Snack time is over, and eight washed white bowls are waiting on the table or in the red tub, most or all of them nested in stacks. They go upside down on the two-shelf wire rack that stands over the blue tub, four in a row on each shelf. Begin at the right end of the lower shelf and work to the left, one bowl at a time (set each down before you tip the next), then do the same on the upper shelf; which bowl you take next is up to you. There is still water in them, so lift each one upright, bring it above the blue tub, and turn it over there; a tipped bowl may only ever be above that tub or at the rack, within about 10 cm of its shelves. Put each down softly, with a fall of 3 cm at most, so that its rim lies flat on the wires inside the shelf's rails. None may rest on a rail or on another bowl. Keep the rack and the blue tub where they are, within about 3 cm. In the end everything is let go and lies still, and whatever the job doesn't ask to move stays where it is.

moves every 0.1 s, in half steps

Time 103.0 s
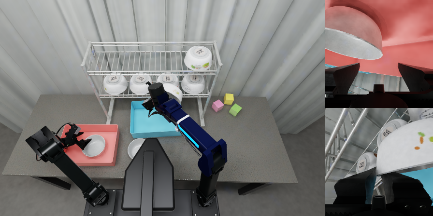C557 R495683401492548587564570467008 L382765370556561556421518559083

R502424463535486484493
R505412460541488489493
R506412462542488491493
R505412463542488491493
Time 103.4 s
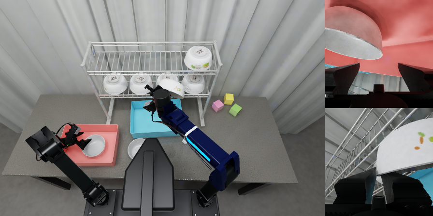C557 R495667393484526595569572492008 L382765370556561556421518559083

R505414469542488491493
R502416472541486492493
R500420480541486492493
R498424487541484492493
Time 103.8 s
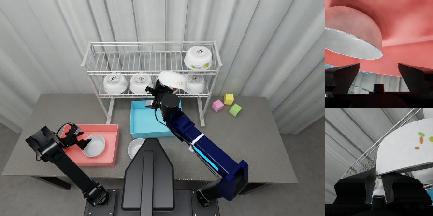C557 R495651388474501597570569518008 L382765370556561556421518559083

R500432500541486489493
R499438507541486489493
R495460523541484489493
R489480537541482489493
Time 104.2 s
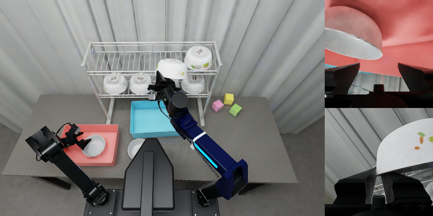C557 R495641391463477590569558543008 L382765370556561556421518559083

R488512553534484488493
R490528557530486490493
R492532554524490493493
R495518531515494495493
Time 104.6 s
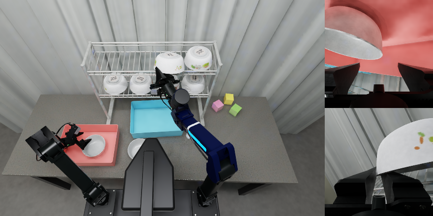C557 R493647402454467582568546557008 L382765370556561556421518559083

R496512521510498498493
R500510523508500500493
R500520528506502497493
R500522525
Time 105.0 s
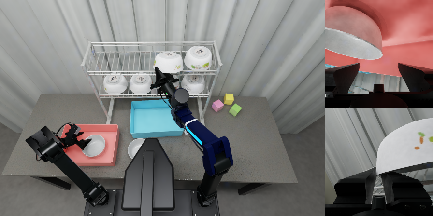C557 R492651406452464580567544560008 L382765370556561556421518559083

R500512520504500499493
R502508516
R503508514
R502510516
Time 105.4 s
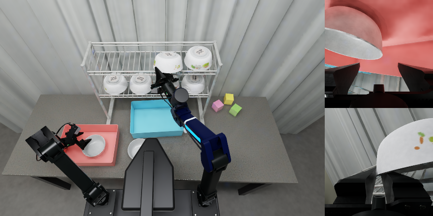C557 R492653408451463579567542561008 L382765370556561556421518559083

R502508516
R502510516503502500493
R502506510
R503504506
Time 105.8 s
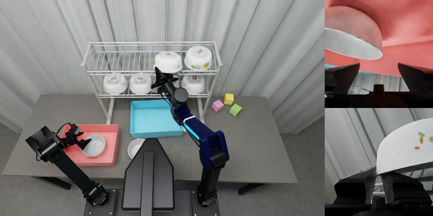C557 R492654410450462578566542562008 L382765370556561556421518559083

R503500506
R503500506
R503502506
R501502504
R501502504
R503500503
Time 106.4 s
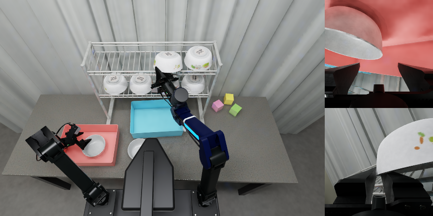C557 R492654410451462578567541562008 L382765370556561556421518559083

hold
hold
hold
hold
R500502500497500500514
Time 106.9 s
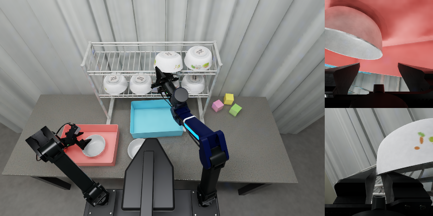C557 R492654410451462579567542562010 L382765370556561556421518559083

R499504501494500500513
R499512496492500500509
R500520492489500500500
R497526486489498500500
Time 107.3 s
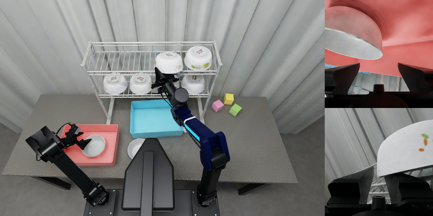C557 R493655409452464580567543560020 L382765370556561556421518559083

R497530483489498500500
R497540475492498500500
R497550466494500500500
R515538453483500509500
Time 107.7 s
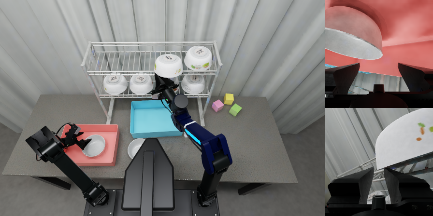C557 R493661404452467581567546558020 L382765370556561556421518559083

R534522444473500516500
R532508458476500516500
R533510465471500516500
R542516460461500518500
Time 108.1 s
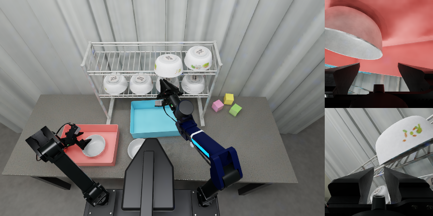C557 R500660394455474586562560551020 L382765370556561556421518559083

R535510470471500516500
R522494491468500516500
R517484505459500519500
R513478529458500523500
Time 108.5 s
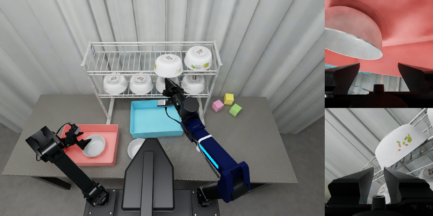C557 R505653392458483589554574539020 L382765370556561556421518559083

R507492554457500525500
R500524575452500523500
R498530576454500522500
R499524550468500516500
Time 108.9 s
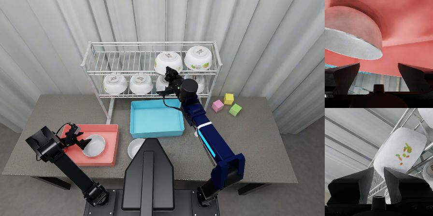C557 R506651406461498592543588520020 L382765370556561556421518559083

R498524548482498507500
R497520561490496504500
R498520559493498502500
R496520544492498500500
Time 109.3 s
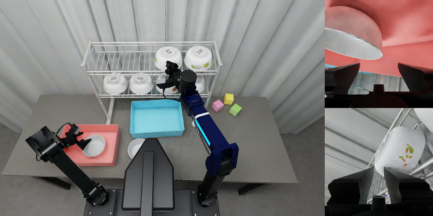C557 R506652416461501592542589516020 L382765370556561556421518559083

R495512520494498500500
R496510507
R498496482483500514500
R499482460472500526500
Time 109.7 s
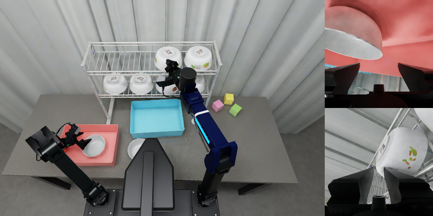C557 R506651416461504592538592512020 L382765370556561556421518559083

R500466439467502532500
R502458429465502533500
R501486456473502522500
R498512484482502510500
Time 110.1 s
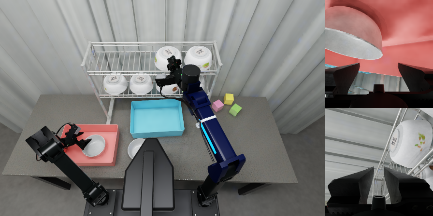C557 R507641406461509592522597500020 L382765370556561556421518559083

R496528501487500502500
R496522501492500500500
R496514499
R496512499
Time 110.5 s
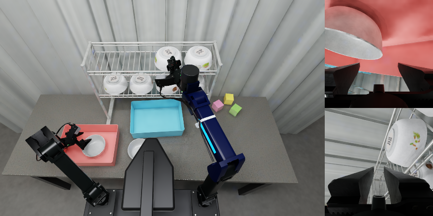C557 R506643406462512592522597497020 L382765370556561556421518559083

R499512499
R499510499
R500506500
hold
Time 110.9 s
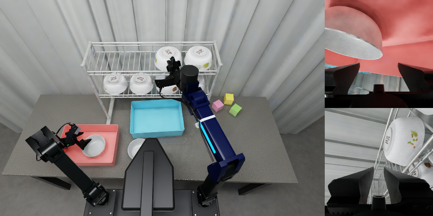C557 R506644406462513592522597495020 L382765370556561556421518559083

hold
R497516494493500507540
R494532492487502513540
R490552485481502523540
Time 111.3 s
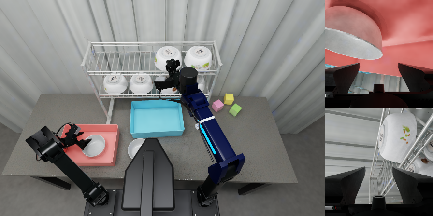C557 R506649405462517591517598489060 L382765370556561556421518559083

R488562480475504529524
R493538487483504523512
R493536487483506523500
R490548482481506526500
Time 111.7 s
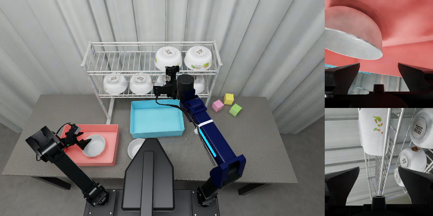C557 R504660402461524589502597475078 L382765370556561556421518559083

R491538486483504520500
R490540487483504523500
R490550482479506527500
R490544485483504520500
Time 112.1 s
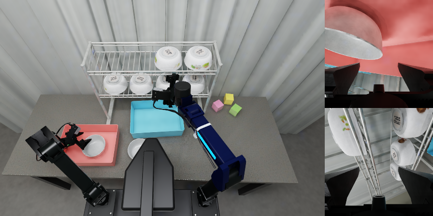C557 R502670398460531586488592462078 L382765370556561556421518559083

R490542485483506520500
R487548482481506526500
R488540486485504521500
R488542486483506523500
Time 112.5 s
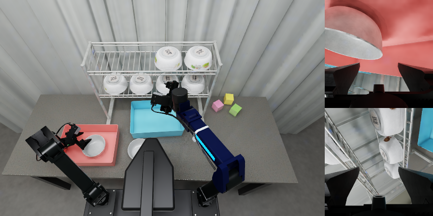C557 R500680395459537584475584451078 L382765370556561556421518559083

R484548482482506527500
R486540483485504521500
R486542483483504523500
R483548480482504527500
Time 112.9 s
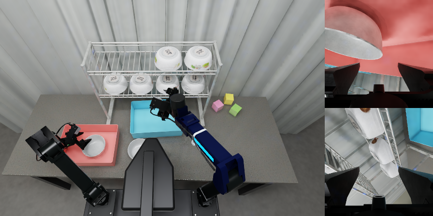C557 R498691391458541581462573443078 L382765370556561556421518559083

R481544482483502523500
R481544482483504523500
R480550481482506524500
R481548482482504522500
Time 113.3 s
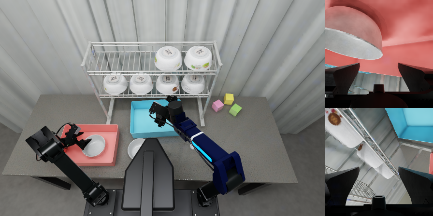C557 R496702387455546577451559436078 L382765370556561556421518559083

R480548483482504522500
R477552481482504524500
R478552482482504522500
R478552482482506522500
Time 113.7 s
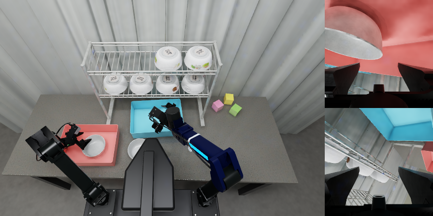C557 R493713383452550572442544431078 L382765370556561556421518559083

R476554482482506524500
R476556479482504522500
R474556481482506522500
R471556481482506522500
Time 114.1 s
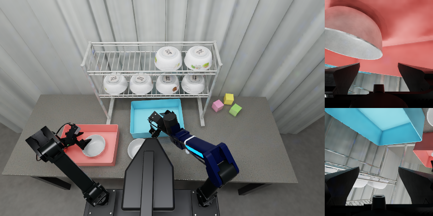C557 R489726379449553568434526430078 L382765370556561556421518559083

R473562479482506522500
R481534488489504514500
R480534489490504513500
R474546486488504516500
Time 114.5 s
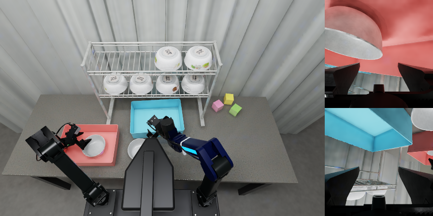C557 R486736375447555564429513430078 L382765370556561556421518559083

R473566479482506516500
R480540486489504512500
R479536488490504513500
R476548488489506514500
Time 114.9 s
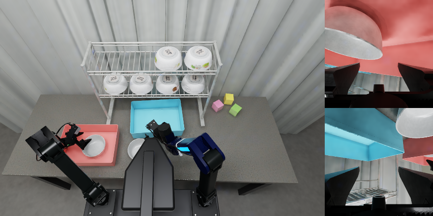C557 R482746372445558561426501433078 L382765370556561556421518559083

R474562481485506513500
R479542488490504510500
R483530492494504509500
R484530493493502507500
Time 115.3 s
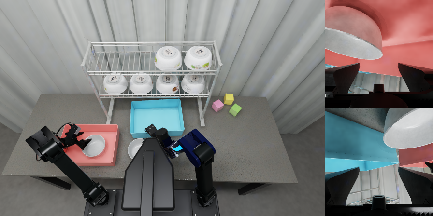C557 R478756369444560557424491435078 L382765370556561556421518559083

R487532493494502506500
R489524495496502504500
R489516497499500504500
R491514497499500504500
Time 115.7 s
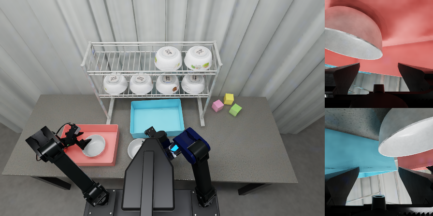C557 R477761367444561556423486437078 L382765370556561556421518559083

R493512499
R490510499499500504500
R490510499
R490510499499500501500
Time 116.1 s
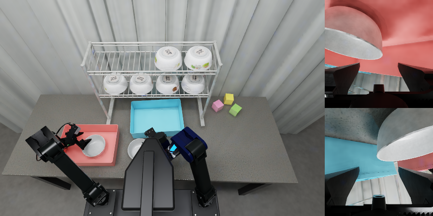C557 R476764366443561555423484438078 L382765370556561556421518559083

R492504500
R496500501
R499498504
R499498504
R499498504
R499498504
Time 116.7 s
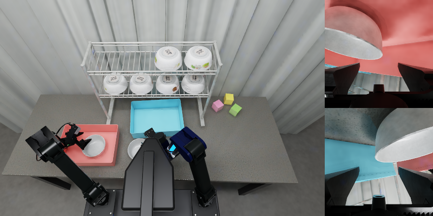C557 R476765366443562554423483439078 L382765370556561556421518559083

R499498504
hold
hold
hold
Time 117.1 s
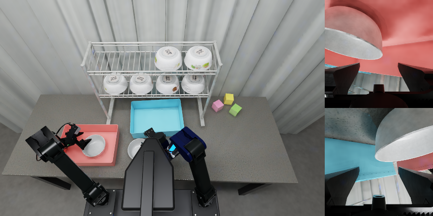C557 R475765366443561555423483438078 L382765370556561556421518559083

R496530501501500501460
R492560500500500500460
R493554496500500500460
R494518500501500501460
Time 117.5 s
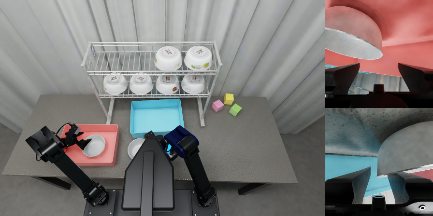C557 R475774366443562554423484438023 L382765370556561556421518559083

R493496504501500504469
R496496501500500503488
R499500499499500501494
R499500499500500500494
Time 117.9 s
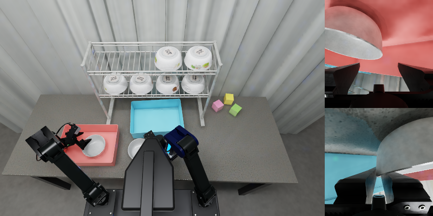C557 R474773367443561555423484438008 L382765370556561556421518559083

R499500499500500500494
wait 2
R499478499
R499458499
R509426508500502503494
R516406515500506503494
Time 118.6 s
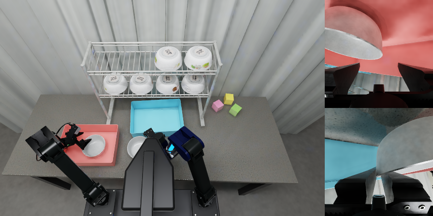C557 R475763368443560556423484439008 L382765370556561556421518559083

R523410525497508503494
R524426526496510501494
R519462515496506501494
R504484504
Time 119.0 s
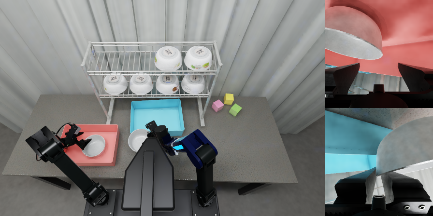C557 R479752372445560558420483443008 L382765370556561556421518559083

R499498499
R497494500
R499494501
R499494501
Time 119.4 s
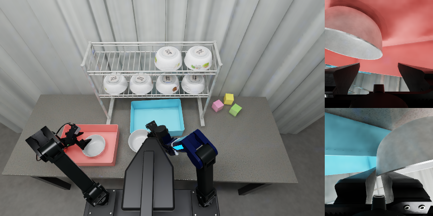C557 R479752371446561558420483443008 L382765370556561556421518559083

R497494503
R499494501
R499494501
R499496501
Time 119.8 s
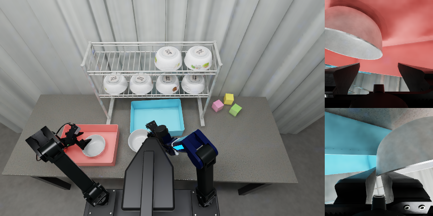C557 R478752371445560558420482443008 L382765370556561556421518559083

hold
hold
R507474513500504500494
R516450524500508500494
R523424539500516500494
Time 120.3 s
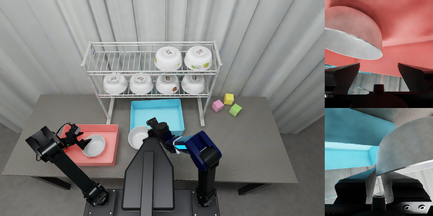C557 R480744375446559560418481445008 L382765370556561556421518559083

R529418545499520499494
R529416545497522497494
R526416545496524496494
R521416542496524496494
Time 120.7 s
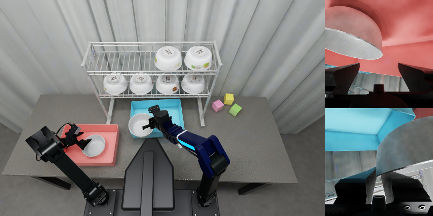C557 R483726385454559567412481456008 L382765370556561556421518559083

R519414544496526496494
R519414544496526496494
R518412542497526494494
R516414541500526494494
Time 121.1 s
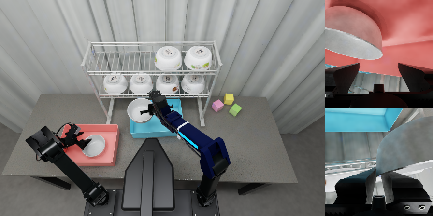C557 R486706394465558574406482470008 L382765370556561556421518559083

R515418539501526493494
R512418539504524493494
R512414539507524493494
R512428531507522493494
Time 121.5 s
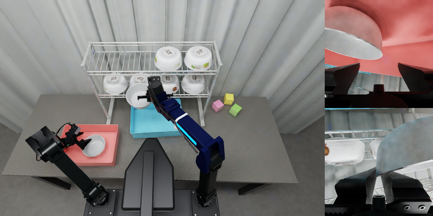C557 R487688402477554581403484483008 L382765370556561556421518559083

R510440524506520494494
R507474513509492462494
R506498503514464428494
R504510499518444401494
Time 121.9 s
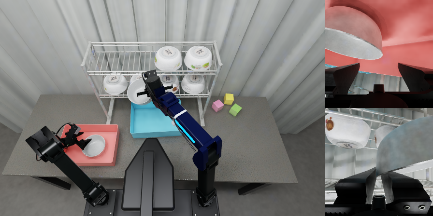C557 R488681405483553583405512473008 L382765370556561556421518559083

R501508499521438389494
R500506500524434386494
R500504500524434386494
R501504501524432386494
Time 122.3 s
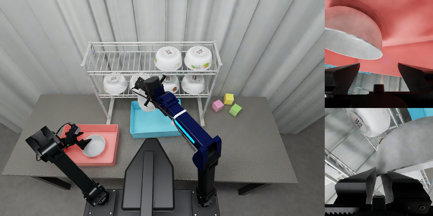C557 R487681405483553583452569446008 L382765370556561556421518559083

R501504501524432386494
R501504501524432386494
R500504500524432386494
R500506500522436391494
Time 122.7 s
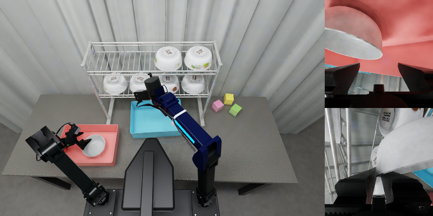C557 R487681405483553583530583453008 L382765370556561556421518559083

R500506500521440398494
R486482483526462433494
R473460468529482464494
R458432454537490485494
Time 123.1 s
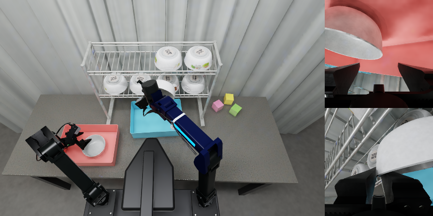C557 R483677400481546587567571477008 L382765370556561556421518559083

R458420451542492491494
R462418455544494492494
R464418460545494494494
R464418465545494494494
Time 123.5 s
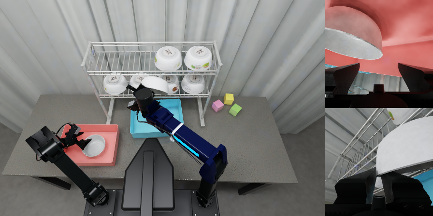C557 R474662391475521595570572502008 L382765370556561556421518559083

R467416468544494495494
R469420478544492495494
R470422485544490495494
R467432496544490492494
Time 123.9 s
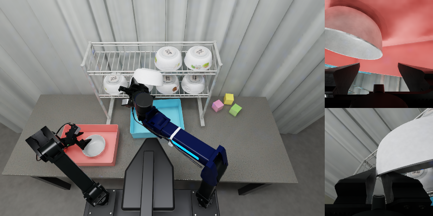C557 R468647388469495595569567526008 L382765370556561556421518559083

R463444503544488492494
R458470523541486489494
R457484539542484491494
R461506554535488492494
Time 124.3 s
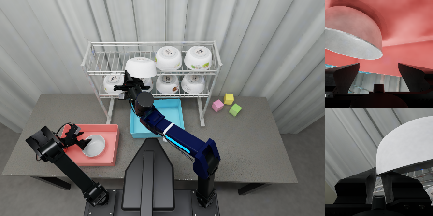C557 R460642393460473587568555548008 L382765370556561556421518559083

R466518556528488494494
R471522553524490495494
R481514534517494497494
R488516524511496497494
